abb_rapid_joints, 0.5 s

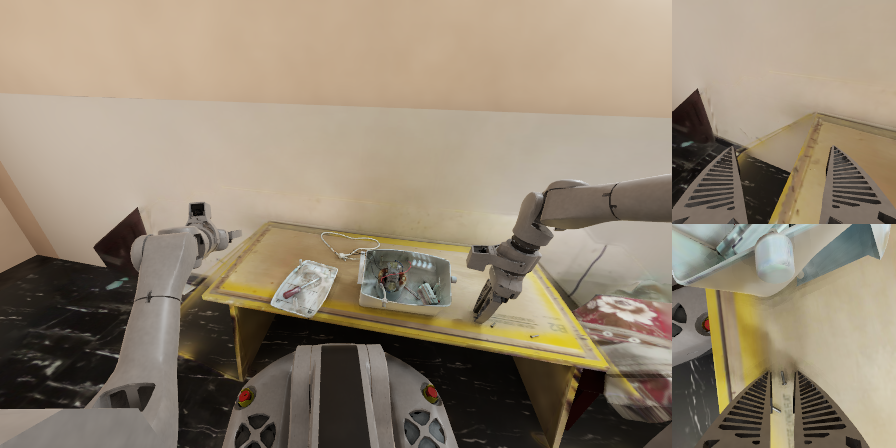R joints 10 -59 -124 -76 36 -25 53, 278 -394 19, 5 13 -99, 93 -36 0, 29. L joints 68 3 -10 -101 -1 55 0, 492 372 151, 87 17 -46, 19 -98 0, 119. Base. Camera -246 25 607, 87 -3 -49, -2 -100 1
T_ROB_R: MoveAbsJ [10.3,-59.2,-124.2,-76.2,36.1,-25.3,52.9], vmax, fine, tool0;
T_ROB_R: g_MoveTo 29.0;
T_ROB_L: MoveAbsJ [67.5,3.4,-10.4,-101.2,-0.7,55.5,0.4], vmax, fine, tool0;
T_ROB_L: g_MoveTo 119.1;
Set_base [0.0,0.0,0.0];

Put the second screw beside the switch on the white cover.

T_ROB_R: MoveAbsJ [10.3,-59.2,-124.2,-76.2,36.4,-25.4,52.7], vmax, fine, tool0;
T_ROB_R: g_MoveTo 0.0;
Set_base [-0.2,-0.2,0.0];
